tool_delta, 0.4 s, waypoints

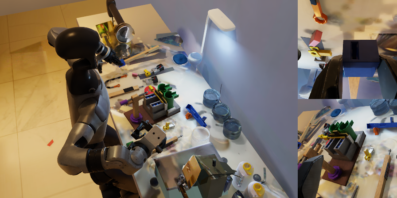R 23 787 564, 39 31 87, 74 46 -50, 72. L -146 973 1112, 60 78 18, -41 11 91, 29. Camera 1028, 0 75 67, 100 0 0

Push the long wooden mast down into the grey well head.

R500500500500500500499 L435474522509471449471
